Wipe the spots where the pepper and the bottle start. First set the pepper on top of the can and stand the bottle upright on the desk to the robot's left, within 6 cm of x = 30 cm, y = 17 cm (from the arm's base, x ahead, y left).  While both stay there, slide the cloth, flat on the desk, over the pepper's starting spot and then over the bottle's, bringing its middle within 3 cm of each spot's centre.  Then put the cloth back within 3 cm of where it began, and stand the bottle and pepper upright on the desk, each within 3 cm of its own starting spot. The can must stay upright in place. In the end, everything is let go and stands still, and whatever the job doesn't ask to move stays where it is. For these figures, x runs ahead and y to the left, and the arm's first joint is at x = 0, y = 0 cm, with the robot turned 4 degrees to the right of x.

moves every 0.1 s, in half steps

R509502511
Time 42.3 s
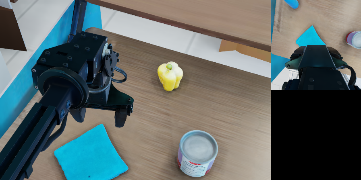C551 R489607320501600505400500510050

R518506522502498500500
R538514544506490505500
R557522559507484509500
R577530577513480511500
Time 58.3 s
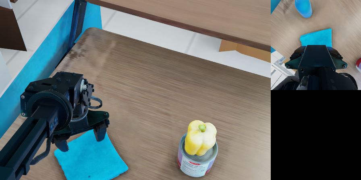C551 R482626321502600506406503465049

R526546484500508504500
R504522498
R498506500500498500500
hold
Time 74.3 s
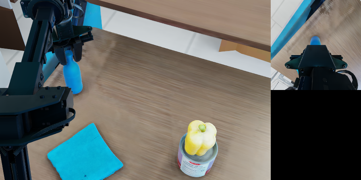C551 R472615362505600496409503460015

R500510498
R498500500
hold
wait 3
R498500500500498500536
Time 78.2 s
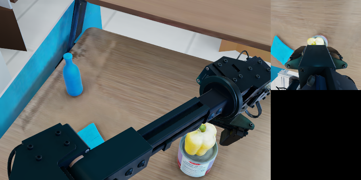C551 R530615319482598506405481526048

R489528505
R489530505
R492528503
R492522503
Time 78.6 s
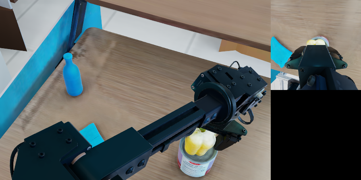C551 R529620320482598506405481526048

R496510502
R500502500
hold
hold
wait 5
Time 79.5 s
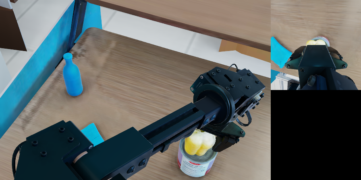C551 R529621320482598506405481525048

R500500500500500500481
R500500500500500500481
R500500500500500500485
R500500500500500500486
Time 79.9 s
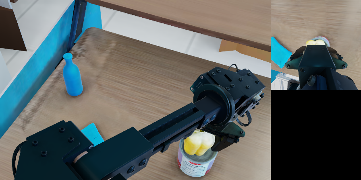C551 R529621320482598506405481525044

R500500500500500500487
hold
R500482498
R502464498500502498490
R499458512500504498490
R498458526500506498490
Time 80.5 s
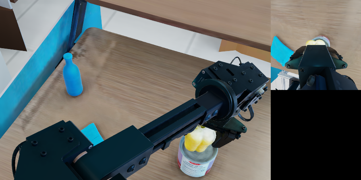C551 R529618321481598506406480526044

R490474565502516498490
R483494599502522496490
R477522618502526498490
R471540626500528502490
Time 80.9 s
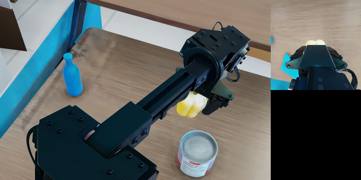C551 R525617338483598509412481543044

R473548626500530500490
R475552622500530498490
R476554604498524498490
R476554588498516500490
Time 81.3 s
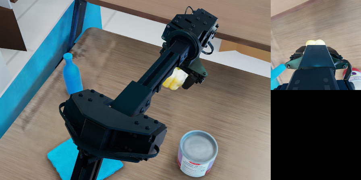C551 R520626361484598513422480559044

R483548557500508498490
R489544531
R495532512
R498524504500502500490
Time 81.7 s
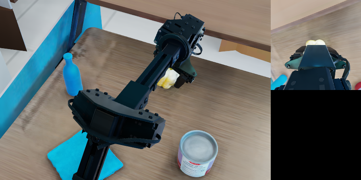C551 R518633367485598514423480561044

R502510498
R506496499
R506498499
R504500498
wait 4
R500500500500502500514
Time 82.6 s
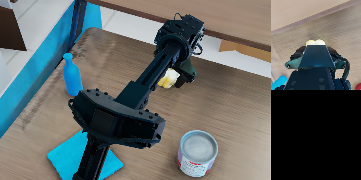C551 R518633367485598514423480561044

R500500500500502500507
R500500498500502500505
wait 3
R504482498
R508466497502500498500
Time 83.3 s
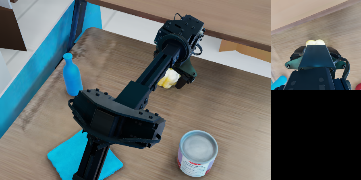C551 R518634367485598514423480561049

R511454493
R509446489
R515420489502502496500
R517406489
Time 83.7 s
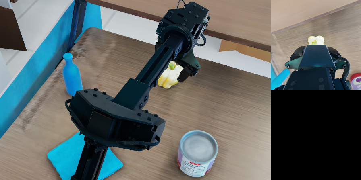C551 R519624365485598512423480560049

R512426495502504498500
R508454499
R502480498
R502494498
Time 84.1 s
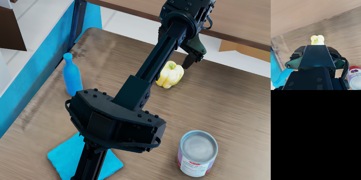C551 R520616365486598514423480561049

R500496498
R502496500
R502496498
R502496498
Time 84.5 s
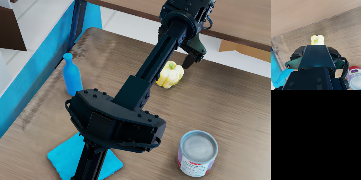C551 R520616365486598514423480561049

R502498498
R502494498
R502494498
R502494498
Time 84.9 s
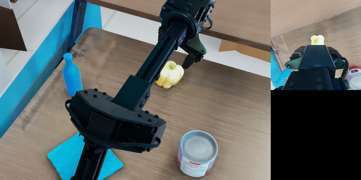C551 R520616365486598514423480561049

R502494498
R504494500
R504494500
R502496498
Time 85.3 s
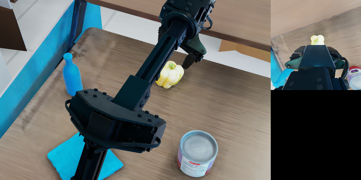C551 R520616365486598514423480561049

R502496498
R502496498
R502496498
R502496498
R502494498
R502494498
R502496500
hold
R502496498
done
